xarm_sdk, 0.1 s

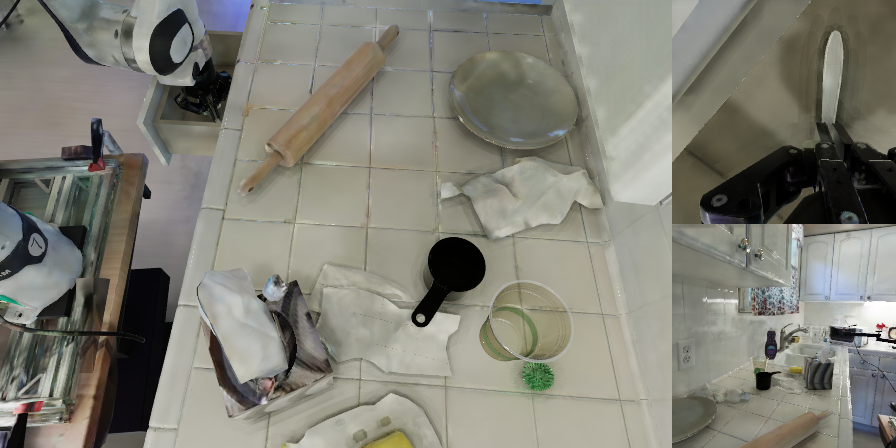R 272 370 -162, 1 0 -100, 83 56 1, 8. Camera 508 -305 595, 3 45 -89, 100 -6 0
arm.set_servo_cartesian([272.2, 369.9, -162.1, 179.7, 0.1, 124.1])
arm.set_gripper_position(76)

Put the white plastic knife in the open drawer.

arm.set_servo_cartesian([272.6, 370.0, -162.1, 179.6, 0.2, 124.1])
arm.set_gripper_position(25)
